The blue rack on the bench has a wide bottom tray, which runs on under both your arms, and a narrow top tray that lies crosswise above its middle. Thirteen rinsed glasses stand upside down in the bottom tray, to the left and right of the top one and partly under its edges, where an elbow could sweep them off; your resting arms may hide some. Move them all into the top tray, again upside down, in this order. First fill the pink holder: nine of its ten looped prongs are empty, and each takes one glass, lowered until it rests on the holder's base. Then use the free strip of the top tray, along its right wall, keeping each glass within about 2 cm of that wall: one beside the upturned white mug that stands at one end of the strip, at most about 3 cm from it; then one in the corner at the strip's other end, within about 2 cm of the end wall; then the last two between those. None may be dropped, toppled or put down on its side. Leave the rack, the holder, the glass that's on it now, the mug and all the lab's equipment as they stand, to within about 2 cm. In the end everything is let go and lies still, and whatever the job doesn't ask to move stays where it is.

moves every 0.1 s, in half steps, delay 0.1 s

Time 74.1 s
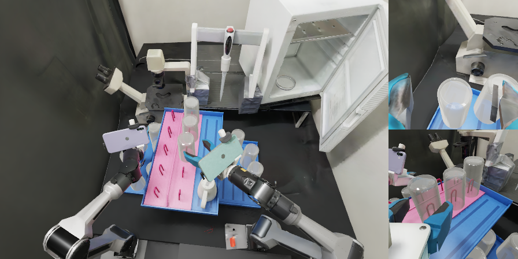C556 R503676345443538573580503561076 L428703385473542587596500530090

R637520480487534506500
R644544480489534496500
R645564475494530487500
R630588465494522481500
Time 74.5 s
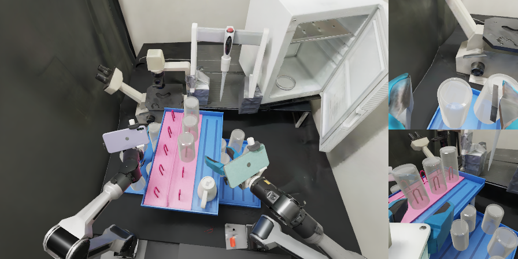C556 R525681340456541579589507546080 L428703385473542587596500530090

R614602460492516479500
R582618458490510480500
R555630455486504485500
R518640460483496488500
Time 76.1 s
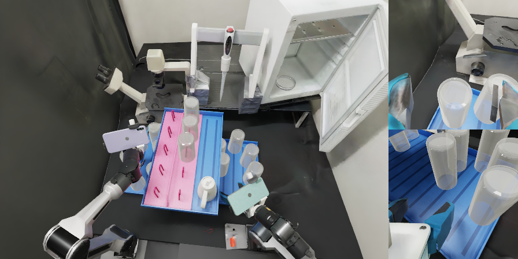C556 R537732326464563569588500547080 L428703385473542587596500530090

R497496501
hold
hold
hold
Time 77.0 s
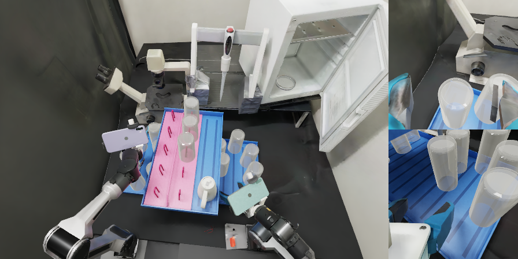C556 R536731326463562569588500547080 L427704386476543587596498527090

L505496497504524482500
L509494499506526481500
L510494501511530487500
L514492503514534490500
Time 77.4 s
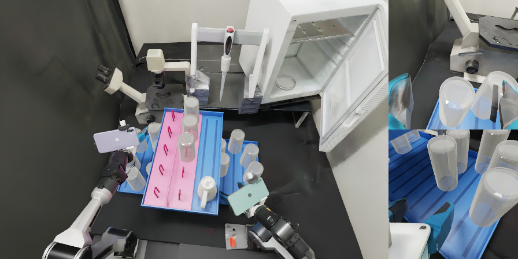C556 R536731326463562569588500547080 L426705386491543590598489515090

L516492503515538501500
L516492501514544509500
L516496501511548516500
L519508500506552519500
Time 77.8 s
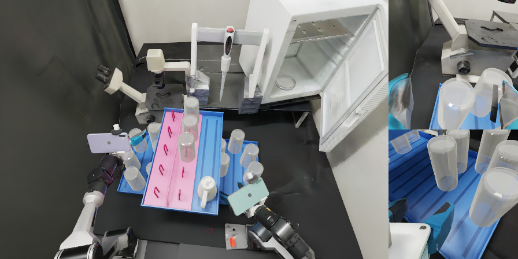C556 R536731326463562569588500547080 L425705386509537592599491494090

L523526501498554518500
L522530505496554518500
L521536513498544512500
L521542520500534506500
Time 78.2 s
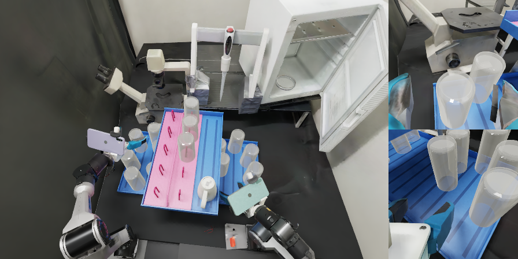C556 R536731326463562569588500547080 L428711387531542585594499466090

L516536522501518503500
L511524523504510501500
L506504519505502497460
L504498514505500497460
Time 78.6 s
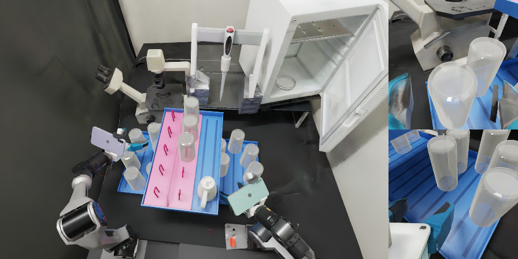C556 R536731326463562569588500547080 L429717389537542583591501458077

L504500508501500498460
L504502506501500498460
L504502506499500497460
L503502505501500498460
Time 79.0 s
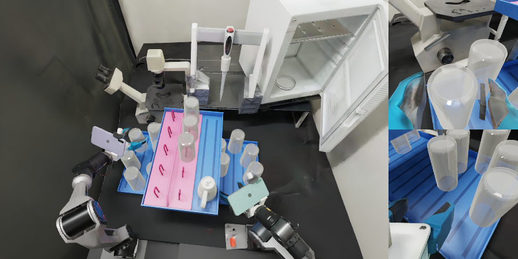C556 R536731326463562569588500547080 L429717390537542583591502458060

L503502503
L503502503
L508470503502496494490
L511436504505494491490
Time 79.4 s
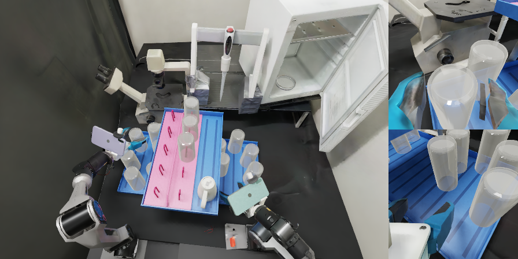C556 R536731326463562569588500547080 L430717390538541583591501458060

L509418499511484491490
L506400496518476496490
L502384488527466501490
L503378480530458499490
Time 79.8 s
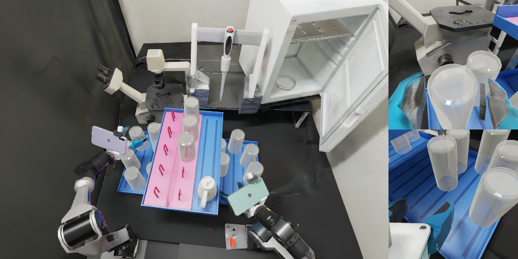C556 R536731326463562569588500547080 L432709389529538588595500469060

L503376472528460497490
L504374468527464496490
L511364460521474494490
L521358450515482492490
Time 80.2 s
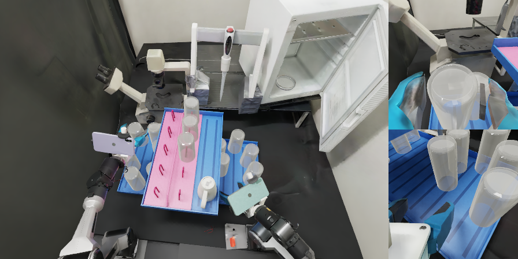C556 R536731326463562569588500547080 L434694383511528595599501488059

L533348439510494495490
L542336432508502496490
L552330420506514500490
L557328411506520502490
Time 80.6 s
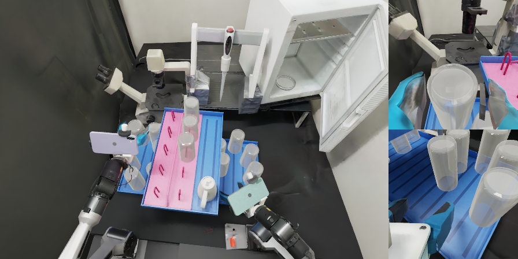C556 R536731326463562569588500547080 L441677374509530595600499490059

L561334404507528504490
L564340401509532503490
L566356402509538499490
L570368403509542497490
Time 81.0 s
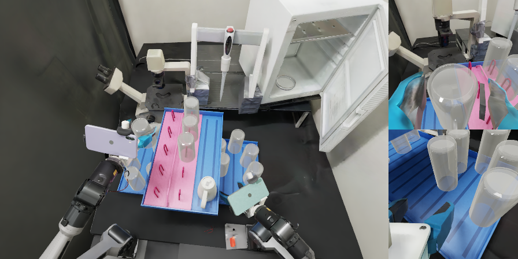C556 R536731326463562569588500547080 L455657359526534591596501472059

L578392404506546496490
L591412404504550495490
L607436407502552494490
L621454408499554496490
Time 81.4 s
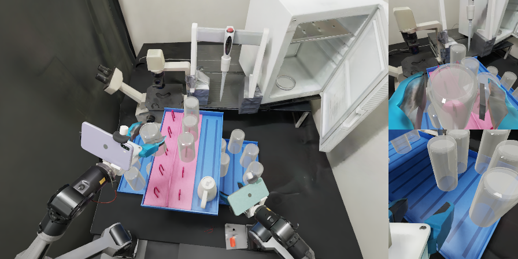C556 R536731326463562569588500547080 L469646344550535579585498448059

L622474425501548498490
L613486439504540499490
L582488462506528500490
L560486478507518498490
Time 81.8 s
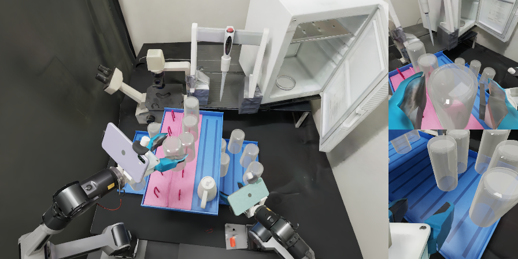C556 R536731326463562569588500547080 L488650332566542563570498428059

L532474494510510495490
L517466499511506491490
L505456504512502489490
L503452503511502487490
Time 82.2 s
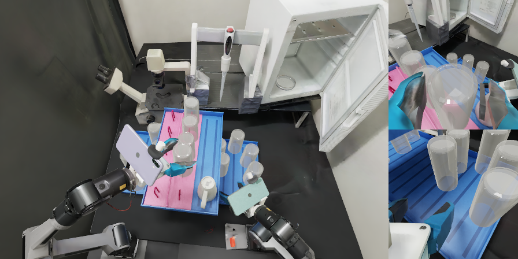C556 R536731326463562569588500547080 L492654331566545560567500426059

L503450505511502487490
L500450506511500487490
L499456504509500491490
L495468503507500492490
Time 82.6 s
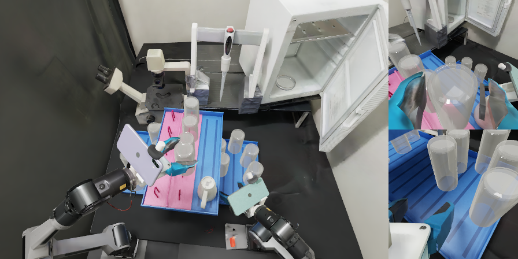C556 R536731326463562569588500547080 L493651332568542560566500425059

L493476502504498493490
L496484501
L496494501
hold
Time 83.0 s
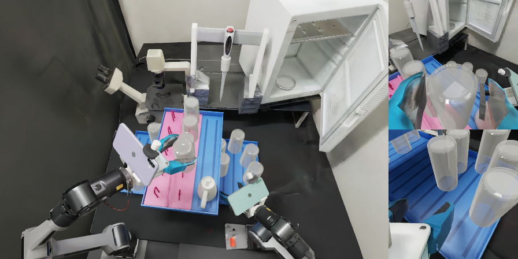C556 R536731326463562569588500547080 L492648332569538562567500426059

hold
hold
hold
hold
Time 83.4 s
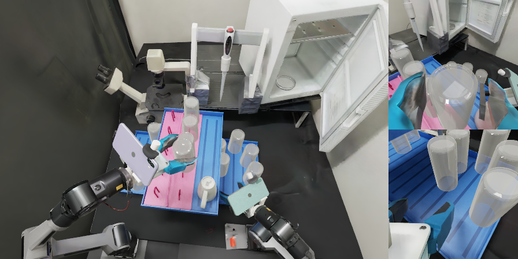C556 R536731326463562569588500547080 L493648332569538562567500426059

hold
L497518497499502504490
L496532492500504506490
L497564491499504508490
L503590492499504508490
